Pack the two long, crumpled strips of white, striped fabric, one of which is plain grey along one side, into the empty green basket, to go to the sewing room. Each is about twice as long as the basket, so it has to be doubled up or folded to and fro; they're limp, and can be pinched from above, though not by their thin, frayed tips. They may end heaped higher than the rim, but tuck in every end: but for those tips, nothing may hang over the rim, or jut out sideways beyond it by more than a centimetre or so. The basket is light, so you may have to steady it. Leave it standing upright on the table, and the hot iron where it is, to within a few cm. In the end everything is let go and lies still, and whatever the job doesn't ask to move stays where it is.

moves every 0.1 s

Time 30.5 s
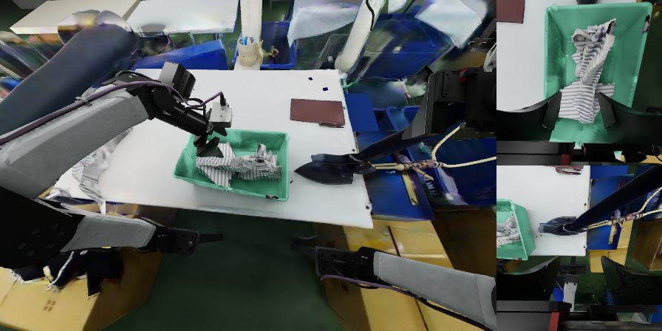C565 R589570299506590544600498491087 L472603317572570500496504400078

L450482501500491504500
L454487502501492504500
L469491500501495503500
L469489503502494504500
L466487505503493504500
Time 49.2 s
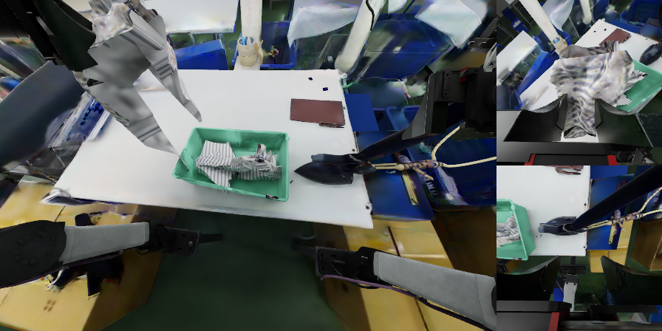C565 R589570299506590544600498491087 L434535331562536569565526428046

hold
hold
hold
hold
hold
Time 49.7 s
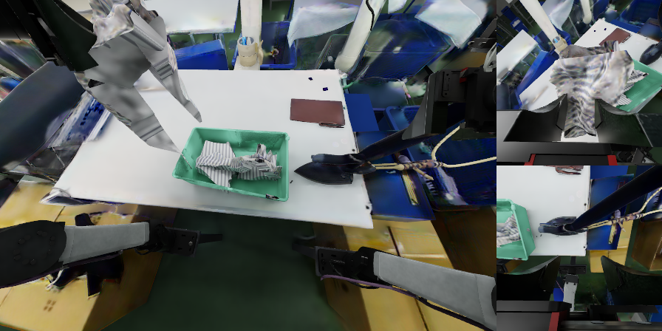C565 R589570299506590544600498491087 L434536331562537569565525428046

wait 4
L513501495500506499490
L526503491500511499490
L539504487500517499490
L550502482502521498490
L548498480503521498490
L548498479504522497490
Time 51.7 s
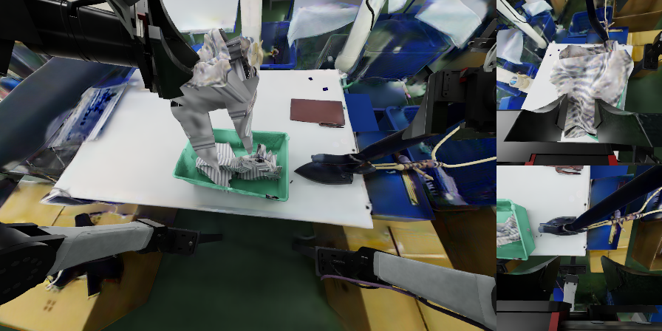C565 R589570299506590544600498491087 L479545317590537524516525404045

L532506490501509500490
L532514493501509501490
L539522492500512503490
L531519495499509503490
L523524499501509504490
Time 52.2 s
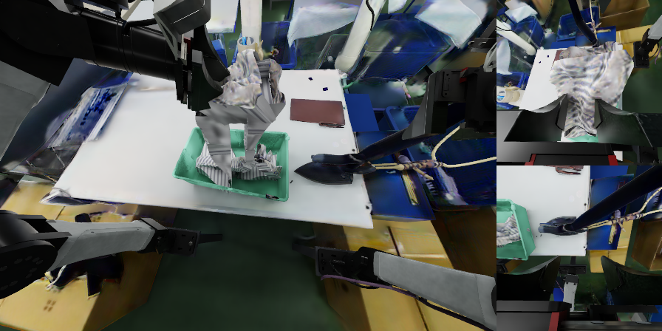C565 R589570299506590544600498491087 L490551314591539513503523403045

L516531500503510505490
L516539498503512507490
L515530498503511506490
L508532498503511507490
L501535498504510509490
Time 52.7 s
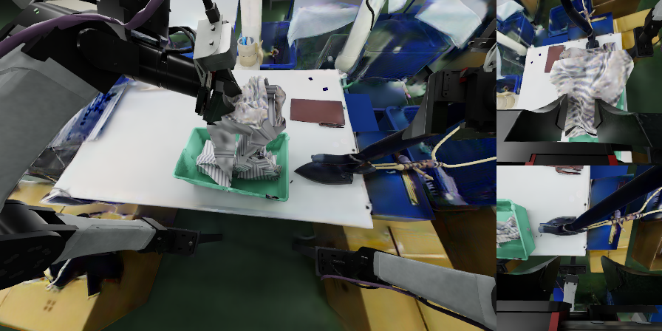C565 R589570299506590544600498491087 L493563315589546505492525404045

L496544497503511511490
L496539496501509510490
L489543497500507513490
L483550496499506517490
L477557498499505521490
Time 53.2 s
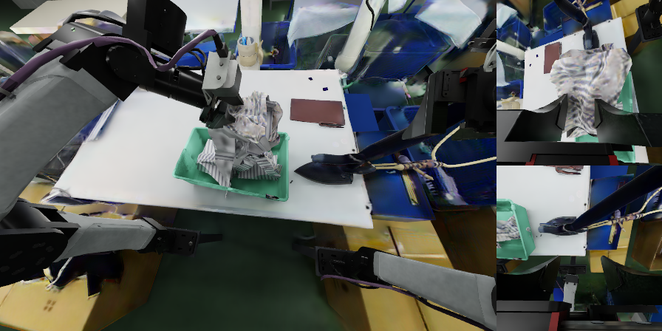C565 R589570299506590544600498491087 L492572315586551501482533407045

L478553498497503519490
L471559498496501523490
L464567499496498527490
L460569500497498529490
L462563502498497527490
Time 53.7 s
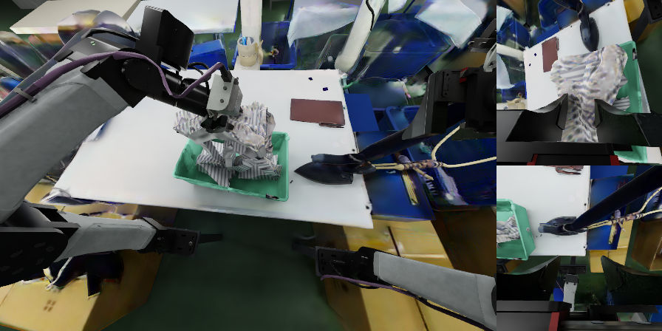C565 R589570299506590544600498491087 L491578316583556501475539411044

L462562498493495527490
L458568499492493530490
L458567499490492530490
L459566498490492529490
L461563497489493528490
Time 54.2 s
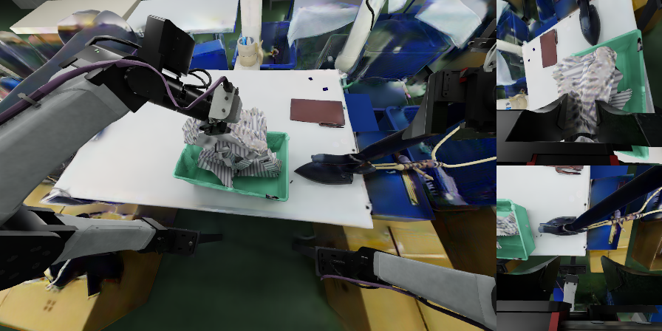C565 R589570299506590544600498491087 L486584317577564505475537411044

L462561497490494527490
L475546497494498519490
L479543495495500518490
L477545495495499518490
L477547495494499519490
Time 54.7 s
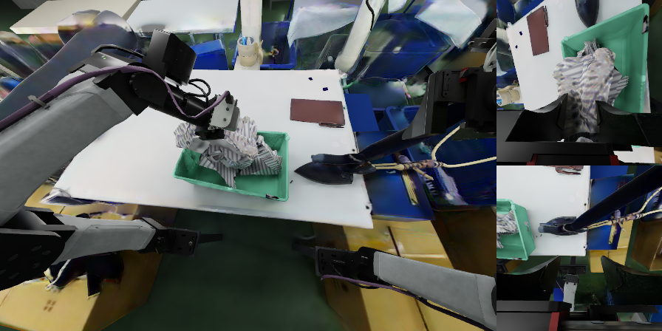C565 R589570299506590544600498491087 L482589318572569507475536410044

L476548495494498520490
L475550496493498520490
L474552496493497521490
L480542495493499517490
L486525493495500511490
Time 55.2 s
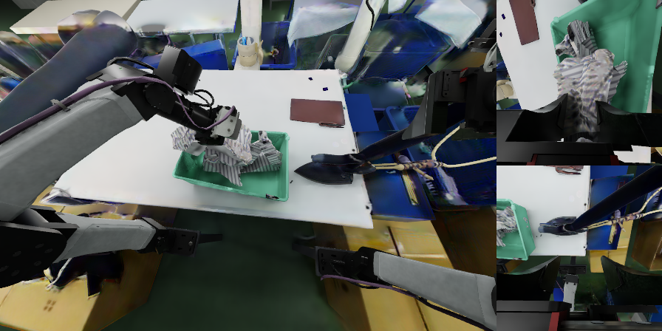C565 R589570299506590544600498491087 L477597319563577509473532409044

L488522492494500510490
L489522492494500510490
L489522492494500510490
L489522492494500510490
L489521492494500509490
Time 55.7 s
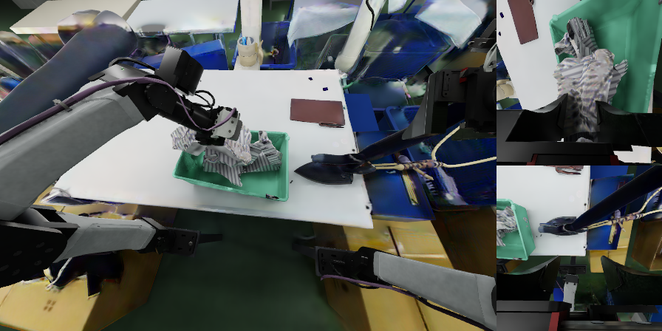C565 R589570299506590544600498491087 L477597319562578509472533410044

L490519492494500508490
L490519492494500507490
L490518492494499507490
L490518492494499507490
L491518492494499507490
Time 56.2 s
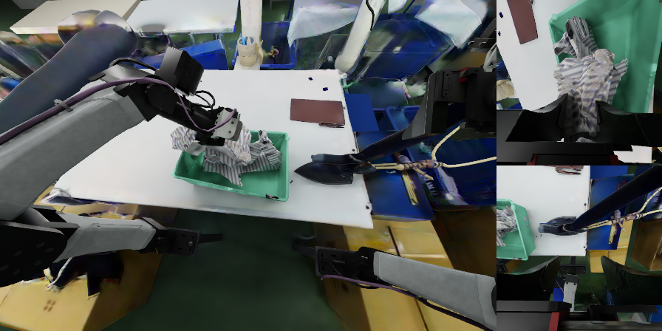C565 R589570299506590544600498491087 L477598319562578509472533410044

L491518492494499507490
L491518492494499507490
L491518492494499507490
L491518492494499507490
L491518492494499507490
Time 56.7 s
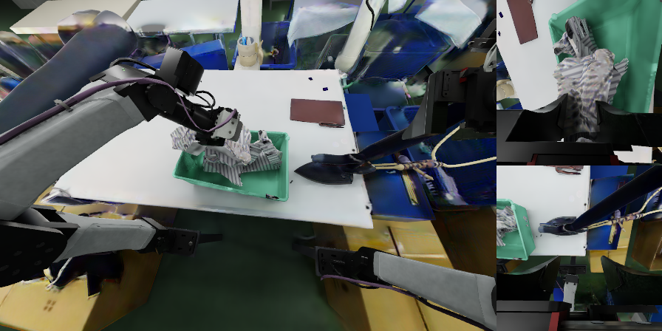C565 R589570299506590544600498491087 L477598319562578509472533410044

L491518492494499507490
L500500500500500500490
hold
hold
L499502498
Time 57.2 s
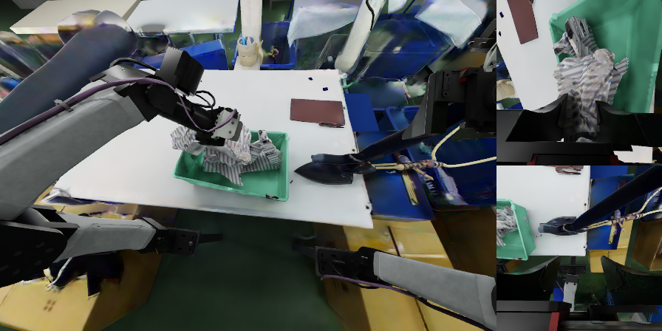C565 R589570299506590544600498491087 L477598319562578510472533410044

L499502498
L499501498
L499502498
L499502498
L499502498
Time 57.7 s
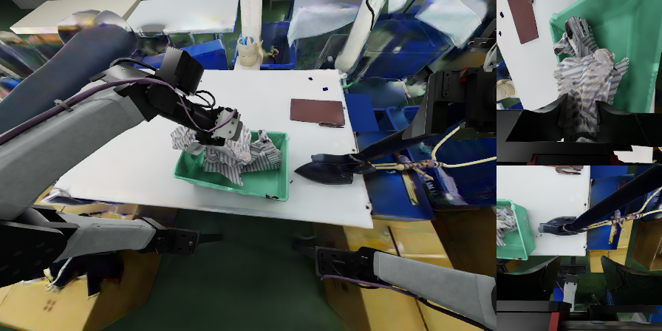C565 R589570299506590544600498491087 L477598319562578510472533410044

L499502498
L499501498
L499502498
L499501498
L499501498
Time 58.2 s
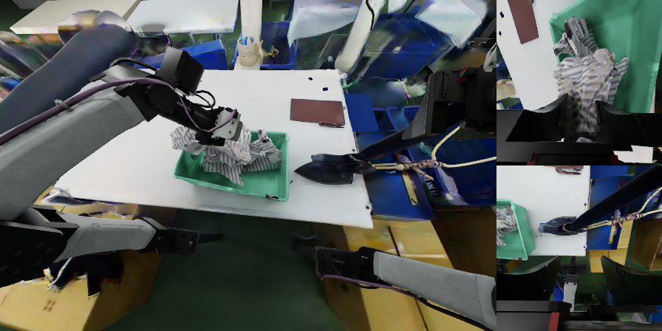C565 R589570299506590544600498491087 L477598319562578510472534410044

L500501498
hold
hold
hold
hold
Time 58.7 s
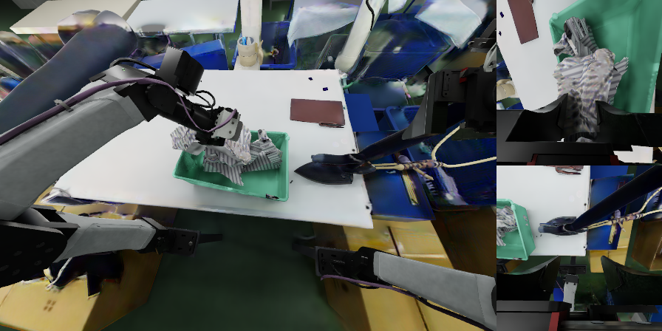C565 R589570299506590544600498491087 L477598319562578510472534410044

hold
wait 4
L506492496496500498490
L511484492492500497490
L519480488491499497490
L526477484491498497490
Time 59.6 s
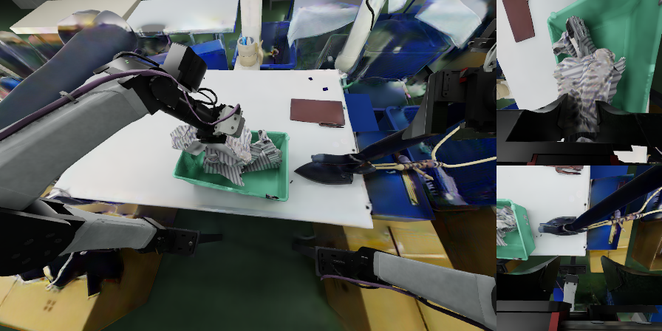C565 R589570299506590544600498491087 L478597319560580506472527408044

L533479480495497497490
L535481481498496498490
L527482488501496497490
L525486493502496496490
L523491494502496496490
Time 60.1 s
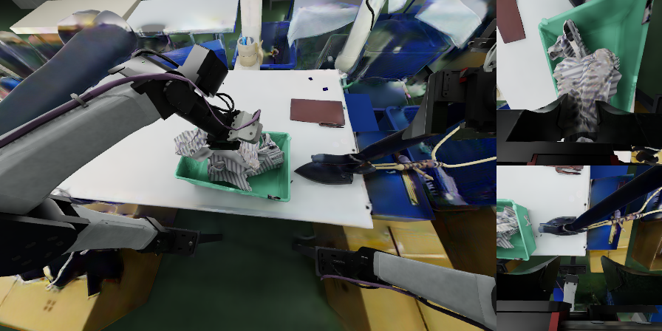C565 R589570299506590544600498491087 L484597313554584505474522406044

L525493494503497496490
L524492495502499494490
L521495497502500494490
L519498497501500493490
L519500497502501494490
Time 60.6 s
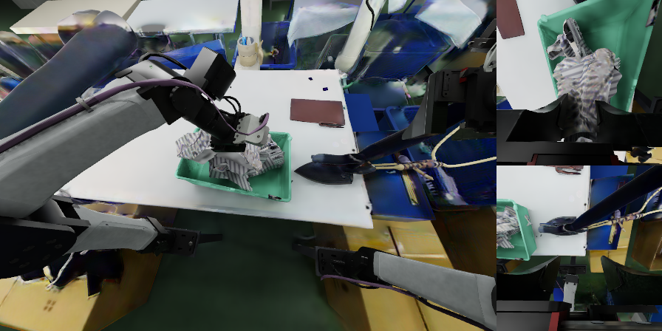C565 R589570299506590544600498491087 L485598312551586508477523405044

L520502496501501494490
L521504495501502494490
L521505494500502494490
L521504494500503494490
L521503494499503494490
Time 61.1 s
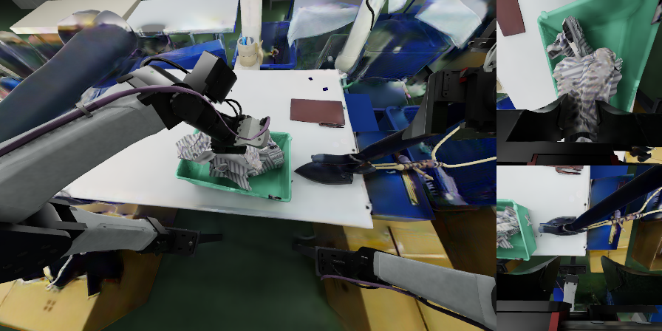C565 R589570299506590544600498491087 L485599312549586511478525406044

L522503495498503493490
L522503494498503493490
L522503494498503493490
L522503494498504493490
L522503494498504493490
L522503494498504493490
L522503494498504493490
L522503494498504493490
L522503494498504493490
L522503494498504493490
L522503494498504493490
L500500500500500500490
hold
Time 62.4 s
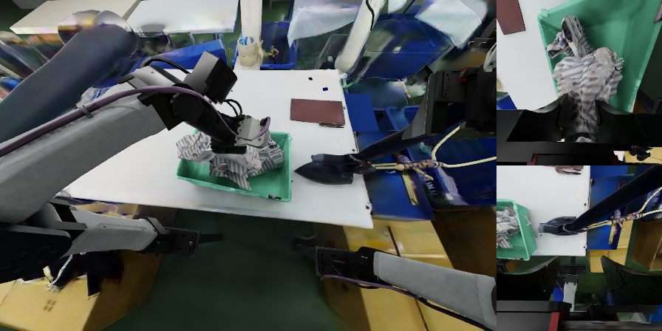C565 R589570299506590544600498491087 L485599313548587512478526406044

hold
L503499499
L504499499
L504499498
L504499498
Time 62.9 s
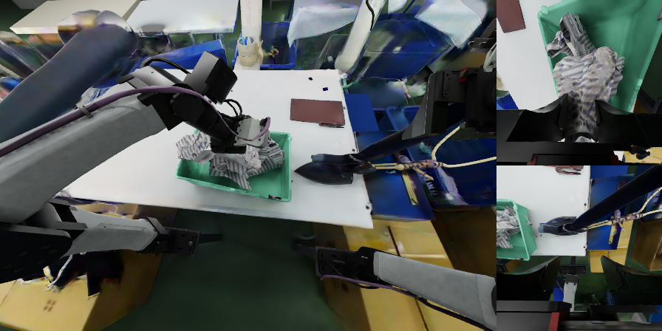C565 R589570299506590544600498491087 L484599313548587513479526406044

L504499498
L505499498
L505499498
L500488499498502493490
L496478501497503488490
L491461501495506480490
L488445502496508475490
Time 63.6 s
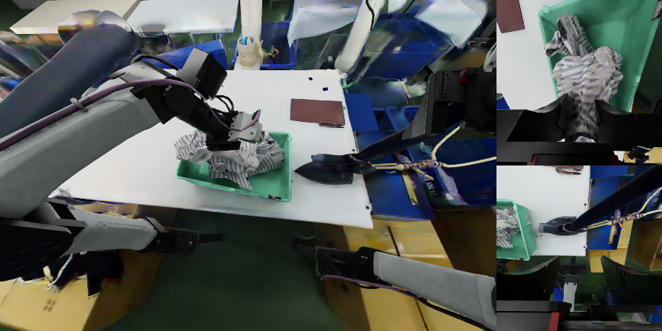C565 R589570299506590544600498491087 L481598314554584507480521404044

L486429502498508471490
L485420501501508469490
L484417498503508470490
L484417495505508471490
L485418494509507471490
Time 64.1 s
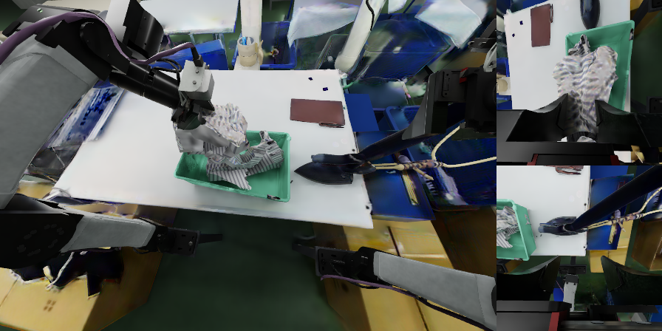C565 R589570299506590544600498491087 L471575319577564505487524404044

L486422493511506471490
L489423492513505471490
L491419492515505471490
L497415492516504472490
L501413491515504474490
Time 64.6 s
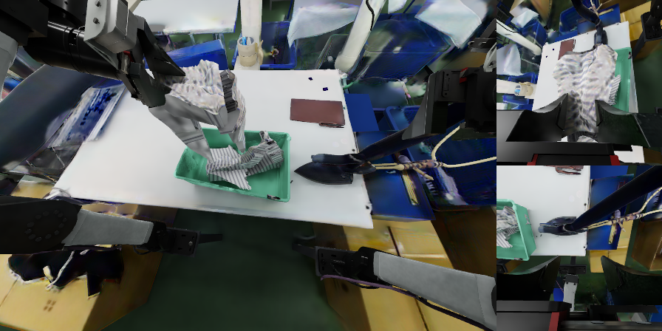C565 R589570299506590544600498491087 L464552321591539512496537407044

L504414489512503476490
L505414488508502478490
L504437487504502484490
L504457486502502489490
L503475487502502492490
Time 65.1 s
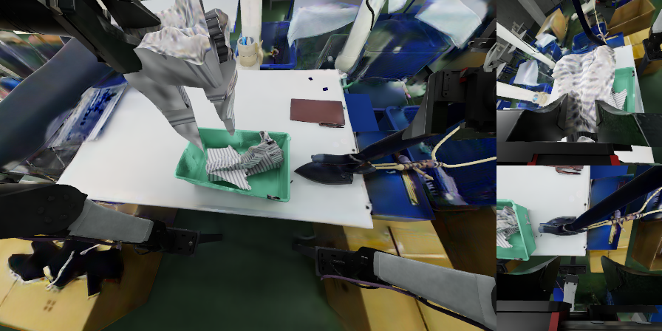C565 R589570299506590544600498491087 L465533321596523514503542410044

L502480489502502494490
L501480490505502495490
L501476489508502495490
L500479490508502496490
L500482492507501497490
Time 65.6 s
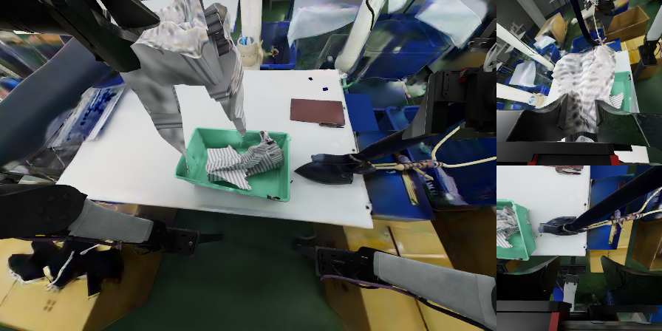C565 R589570299506590544600498491087 L466531320597519513504540409044

L500485492506501498490
L500490494505501499490
L500496497
hold
L499504503
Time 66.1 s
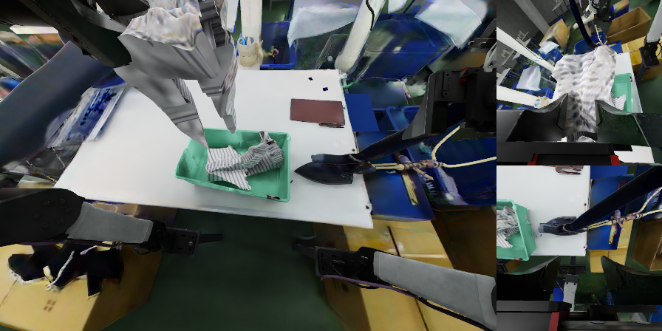C565 R589570299506590544600498491087 L466527318598516512504545411044

L499504503
L500504503
L500504503
L500504503
L500504502
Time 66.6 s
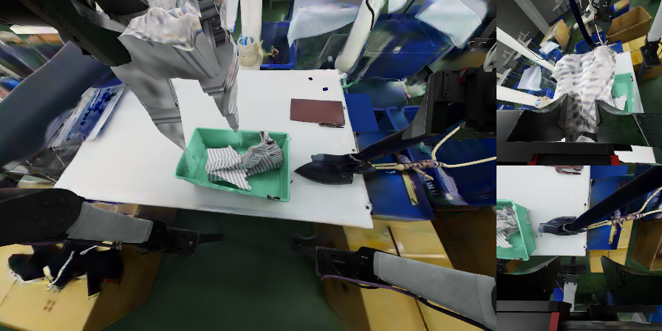C565 R589570299506590544600498491087 L466527318598516513504546411044

L500504502
L500504502
L500504502
L500504502
L500504502
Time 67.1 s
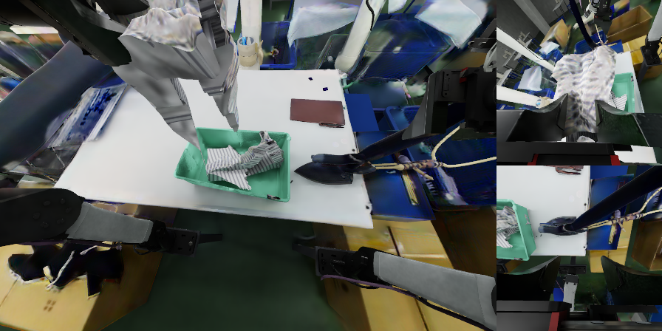C565 R589570299506590544600498491087 L466527318598516513504546411044

L500503502
L500503502
L500503502
L500503501
L500502501
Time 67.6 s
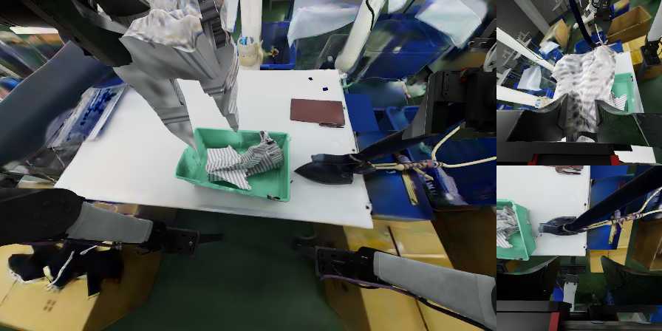C565 R589570299506590544600498491087 L466527318598517512504546411044

L500502501
hold
hold
hold
hold
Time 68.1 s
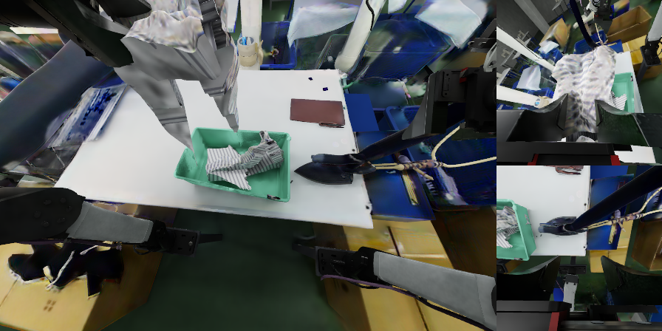C565 R589570299506590544600498491087 L466528318598517513504545411044

hold
hold
hold
hold
hold
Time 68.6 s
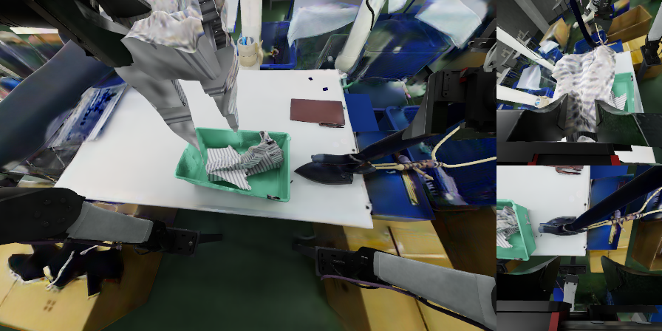C565 R589570299506590544600498491087 L466528318598517513504545411044

hold
hold
hold
hold
hold
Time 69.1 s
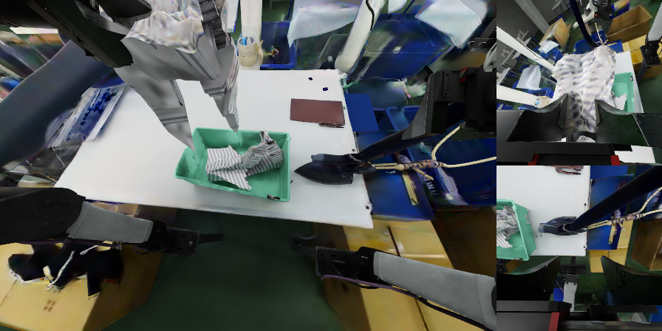C565 R589570299506590544600498491087 L466528318598517513504545411044

hold
hold
hold
hold
hold
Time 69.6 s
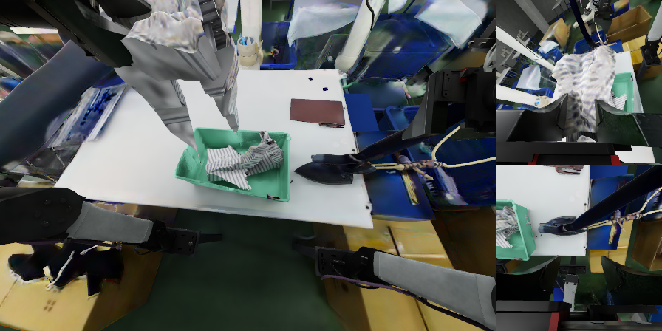C565 R589570299506590544600498491087 L466528318598517513504545411043

hold
L513502494496498502490
L527505488493496504490
L525502489495496504490
L528492488499494503490
L529490492499492503490
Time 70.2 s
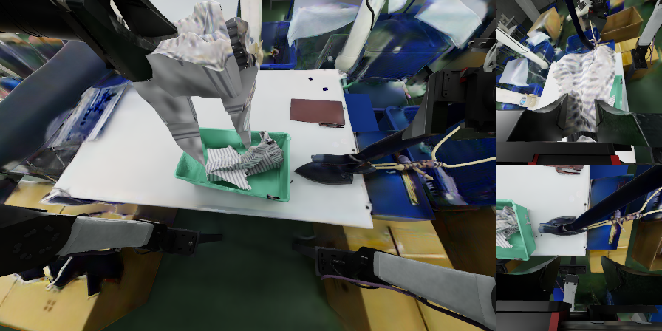C565 R589570299506590544600498491087 L474533313596525511502533406043

L537497491496492504490
L529495496498492503490
L526498498499492502490
L527500497500493501490
L535502492500496501490
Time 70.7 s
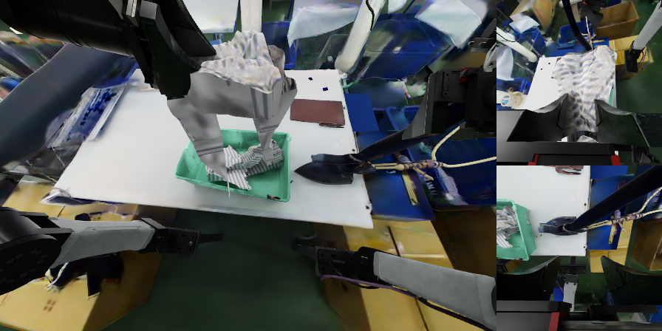C565 R589570299506590544600498491087 L488539307594534509501522403043

L527496495502497499490
L525497497505499498490
L527502498506502497490
L535509493507506497490
L528501495508505496490
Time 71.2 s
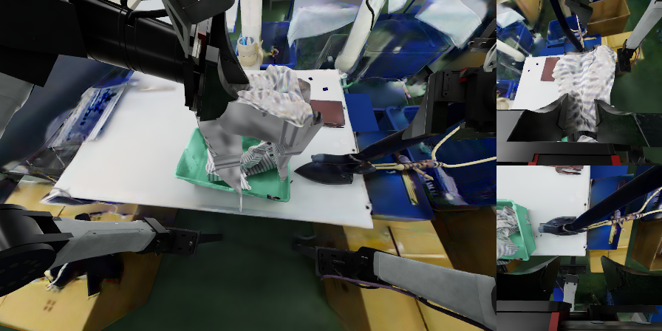C565 R589570299506590544600498491087 L499547301592539501494517402043

L521504498509505496490
L516510500509507496490
L514514500509508497490
L502514501510509497490
L493512502511510496490
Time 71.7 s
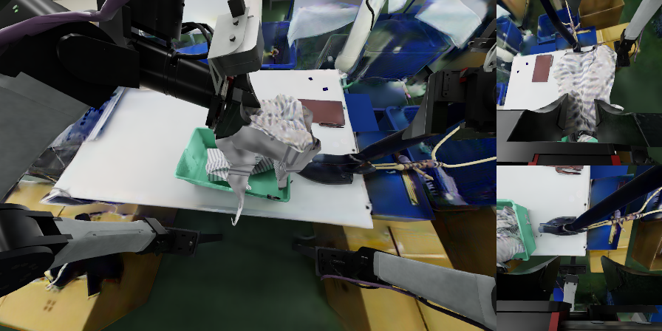C565 R589570299506590544600498491087 L502559300589544494486516402043

L488512503511510496490
L484514503510509496490
L482516501510510497490
L484516497508510498490
L489518496508509500490
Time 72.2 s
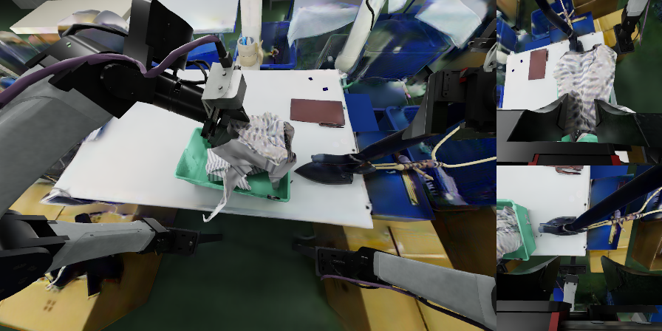C565 R589570299506590544600498491087 L495571302587548490478520404043

L494519495507507501490
L496519496507506501490
L497512498506504500490
L498513499505502501490
L499514500503501502490
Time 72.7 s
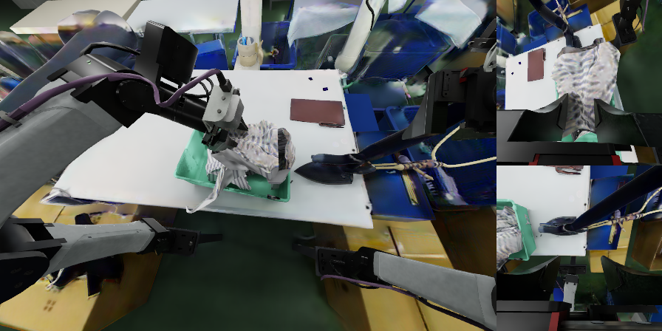C565 R589570299506590544600498491087 L494577301586550488473525407043

L498517500502501504490
L498518501502500505490
L498518500502500505490
L499519500501500505490
L500518499501501504490
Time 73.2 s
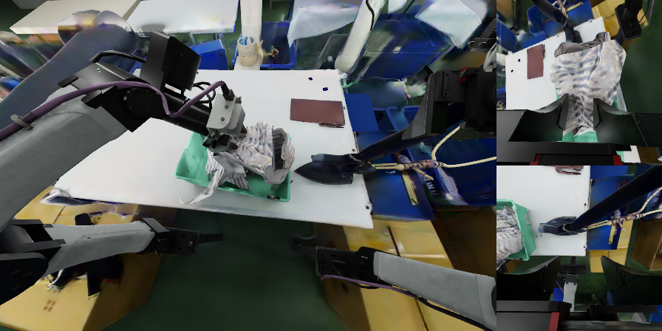C565 R589570299506590544600498491087 L493581302585552490473526407042

L500518497501501504490
L501516496500501504490
L501512496500501503490
L502508495
L502508494
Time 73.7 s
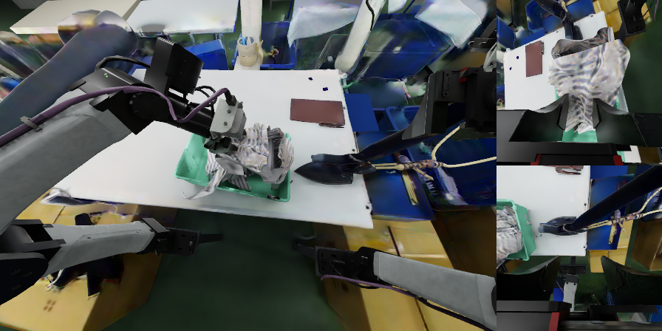C565 R589570299506590544600498491087 L493584303584554491474526407042

L502507494
L502507494
L502505494
L501504495
L500503496
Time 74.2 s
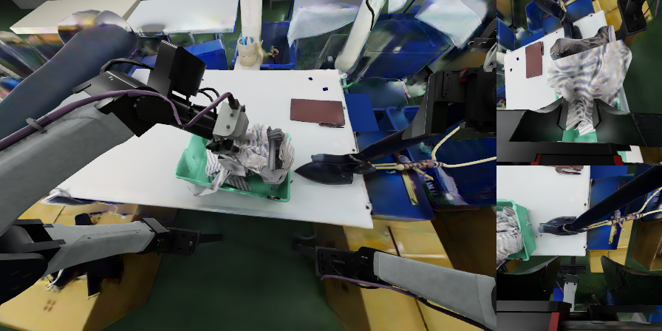C565 R589570299506590544600498491087 L494584303583555491472527408042

L499503497
L499503497
L499502497
L499502497
L499502498
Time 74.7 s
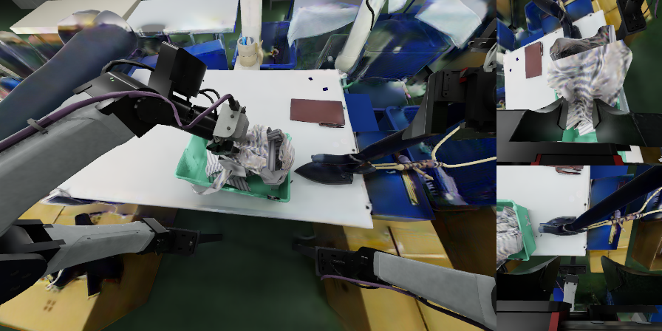C565 R589570299506590544600498491087 L494585302583555491472527408042

L499501498
L499501498
L499501498
L499501499
L499501499
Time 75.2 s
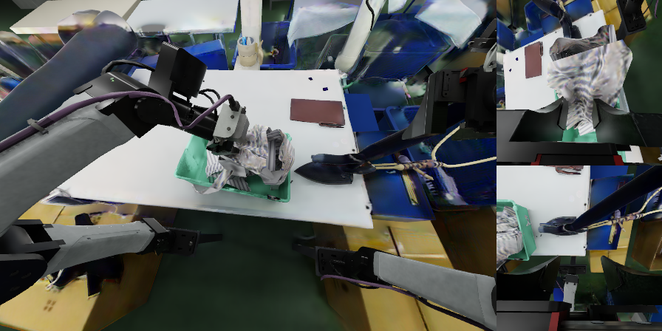C565 R589570299506590544600498491087 L494585302583555491472527408041

L499501499
hold
hold
hold
hold
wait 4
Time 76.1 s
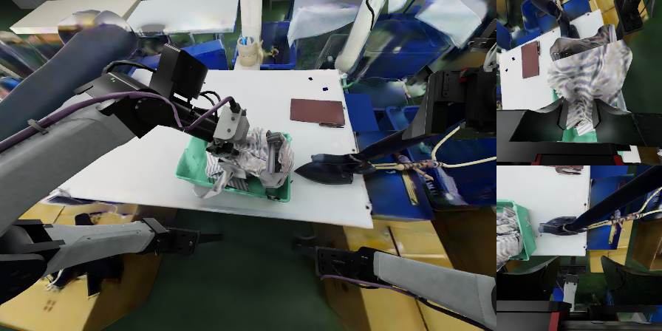C565 R589570299506590544600498491087 L494586301582556489471525408041

L500498503
L500498505
L501497505
L501497505
L501497505
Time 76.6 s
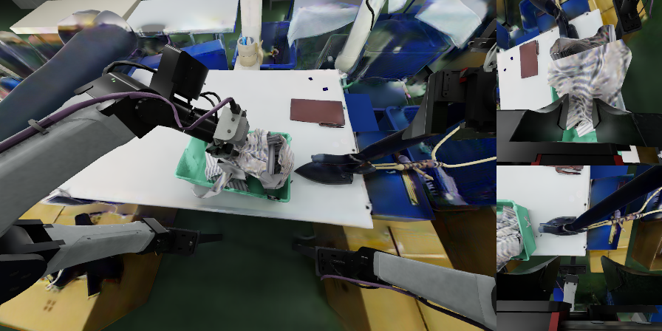C565 R589570299506590544600498491087 L493586300582556489471524408041

L501497505
L501497504
L501497503
L494493511502504500490
L487488520502508501490
L479485527503511502490
L475484527505514503490
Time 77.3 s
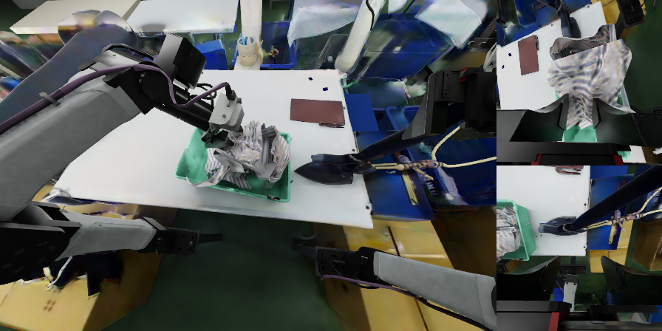C565 R589570299506590544600498491087 L489585309579560486467522408041

L471491518506515504490
L470498512507514506490
L471510507508512508490
L474516507510509510490
L482512506509507508490
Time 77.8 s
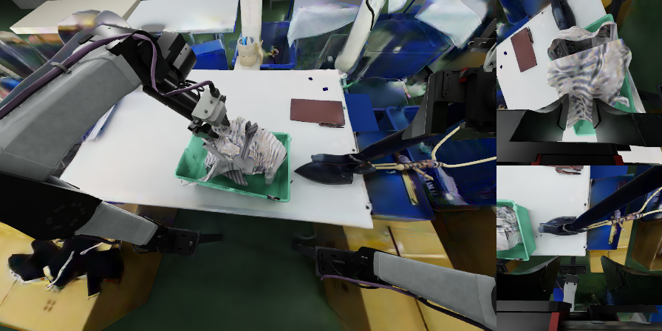C565 R589570299506590544600498491087 L479588314572567481455524414041

L486517505508504509490
L488520504507502509490
L489522504507500509490
L494510507509500505490
L496503509511500503490
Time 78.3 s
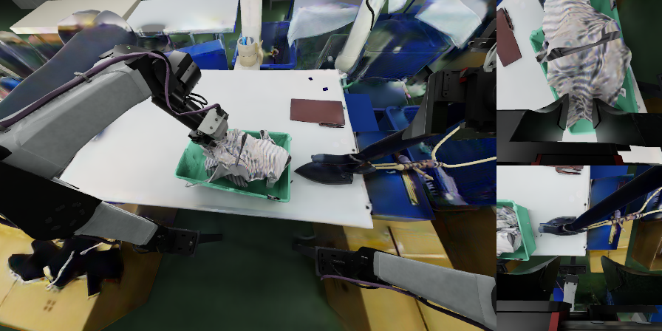C565 R589570299506590544600498491087 L474598314564574480452518414041

L498498508511500502490
L499498507511500503490
L500499507510500503490
L501499506510500502490
L501499506509499502490
